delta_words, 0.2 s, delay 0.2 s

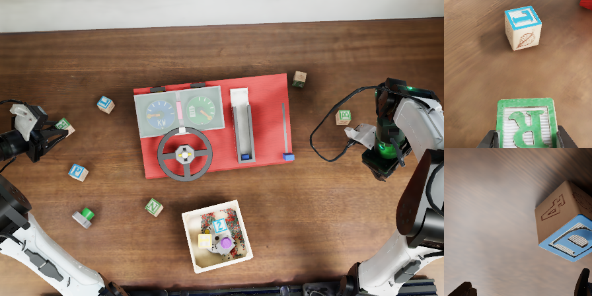R 399 834 267, 28 92 -25, 71 -3 70, 54. L -400 843 369, 63 52 58, 70 -5 -72, 30. Camera 895, 1 93 36, 100 -1 0

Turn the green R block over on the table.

R left 1 up 18 away 14 tipaway 3 ccw 7 tipleft 5 open 1 L right 4 down 18 near 6 tipaway 4 cw 1 tipright 2 close 30
